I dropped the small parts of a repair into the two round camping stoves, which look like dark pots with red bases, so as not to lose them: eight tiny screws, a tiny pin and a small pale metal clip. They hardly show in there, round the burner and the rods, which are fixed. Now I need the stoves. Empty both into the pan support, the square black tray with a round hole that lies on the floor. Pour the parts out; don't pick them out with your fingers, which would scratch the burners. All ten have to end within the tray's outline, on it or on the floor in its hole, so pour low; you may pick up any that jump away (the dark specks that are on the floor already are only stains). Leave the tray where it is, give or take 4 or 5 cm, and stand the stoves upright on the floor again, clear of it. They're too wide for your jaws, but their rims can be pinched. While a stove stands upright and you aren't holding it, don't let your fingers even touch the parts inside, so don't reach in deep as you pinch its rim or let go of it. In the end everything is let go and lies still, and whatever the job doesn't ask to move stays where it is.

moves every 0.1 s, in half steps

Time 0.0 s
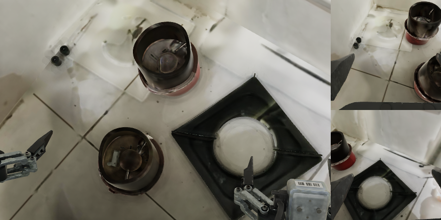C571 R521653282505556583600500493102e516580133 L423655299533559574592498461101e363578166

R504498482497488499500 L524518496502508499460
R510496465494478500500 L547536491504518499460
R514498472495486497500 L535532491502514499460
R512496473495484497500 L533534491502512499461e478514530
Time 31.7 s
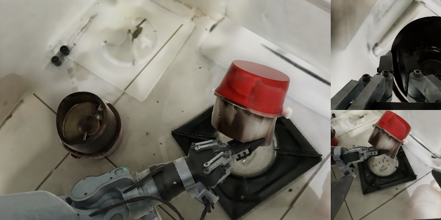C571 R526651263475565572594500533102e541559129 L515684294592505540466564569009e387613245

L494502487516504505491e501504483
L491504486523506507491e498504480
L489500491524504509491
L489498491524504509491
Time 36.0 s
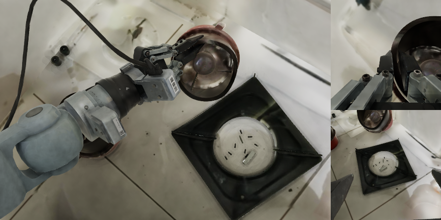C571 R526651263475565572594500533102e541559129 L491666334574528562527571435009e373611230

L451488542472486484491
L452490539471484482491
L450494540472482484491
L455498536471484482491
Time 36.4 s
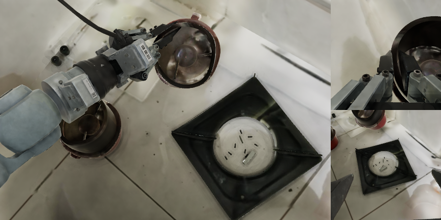C571 R526651263475565572594500533102e541559129 L481666342569535563543551425009e372610229

L459500535471484482491
L460506532472482484491
L466506526471482482491
L471514522471484482492
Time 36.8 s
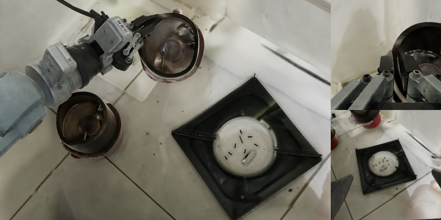C571 R526651263475565572594500533102e541559129 L473669347565542563557528423008e373611228

L473526520471484482492
L475538514469480483492
L482540510472480484492
L493522504484490490492
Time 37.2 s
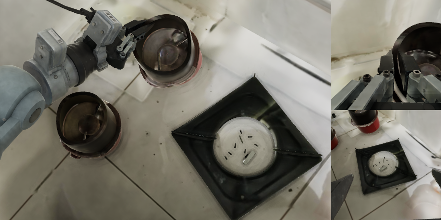C571 R526651263475565572594500533102e541559129 L468678349561549562569506428008e377612228

L495518504487492494492e501500508
L496518506487490492492e501500510
L499522503489492493492
L500518500489492493492
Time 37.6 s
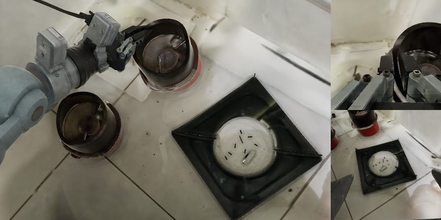C571 R526651263475565572594500533102e541559129 L466683349559553561573496432008e378613229

L503512501494496494492
L502506506e494498513
L502508506e490496514
L503508503501500497492
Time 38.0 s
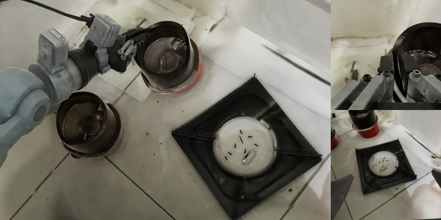C571 R526651263475565572594500533102e541559129 L466685350559553561574494433008e378613230

L504510501
L504510499497498499492
L503508497
L503506495e492498507
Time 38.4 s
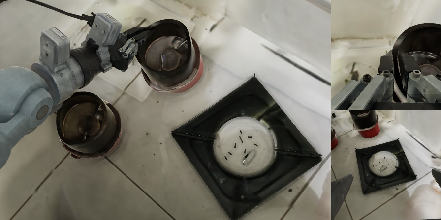C571 R526651263475565572594500533102e541559129 L466686351558553562575493435008e379613231

L502506493e489496506
L502506493
L501506496
L499506496
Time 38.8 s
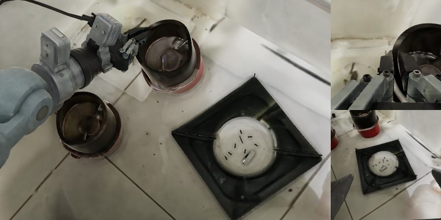C571 R526651263475565572594500533102e541559129 L466686350559552562575493434008e378612232

L499504496
L499504496
L499504496500500500526
L499504498500500500526
L497502499500500500521
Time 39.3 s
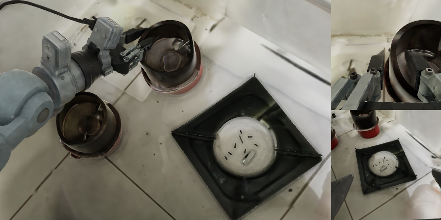C571 R526651263475565572594500533102e541559129 L466687349559553561575492434030e378612231

L499494504502500499507
L502494506
L503494503
L501496504
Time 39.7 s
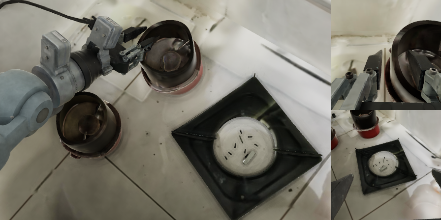C571 R526651263475565572594500533102e541559129 L466687349559553561575493434033e377612231

L500470500
L499446498
L491420492
L485408486
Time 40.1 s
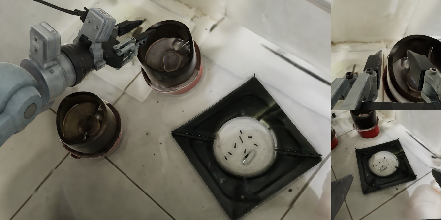C571 R526651263475565572594500533102e541559129 L465676348559553561575492434033e373611228

L475406475
L470410466
L480448477
L494478494
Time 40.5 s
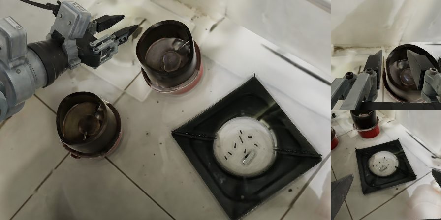C571 R526651263475565572594500533102e541559129 L461663343559552561575493434033e366608222

hold
hold
hold
hold
hold
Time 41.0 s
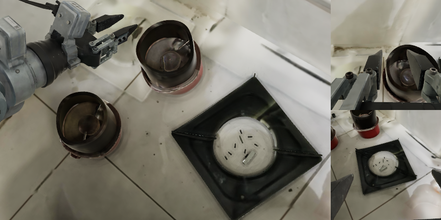C571 R526651263475565572594500533102e541559129 L461663343559552561575493434033e366608222

hold
hold
hold
hold
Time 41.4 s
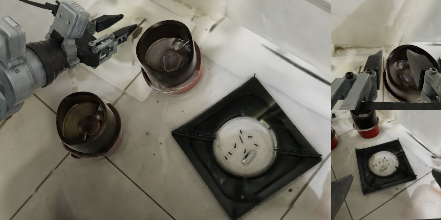C571 R526651263475565572594500533102e541559129 L461663343559552561575493434033e366608222

hold
hold
hold
hold
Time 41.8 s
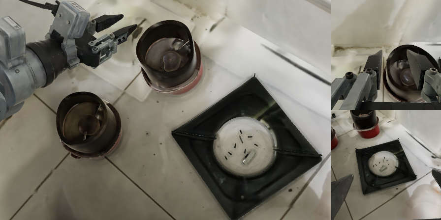C571 R526651263475565572594500533102e541559129 L461663343559552561575493434033e366608222

hold
hold
hold
hold
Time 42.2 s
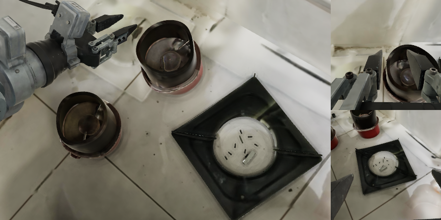C571 R526651263475565572594500533102e541559129 L461663343559552561575493434033e366608222

done
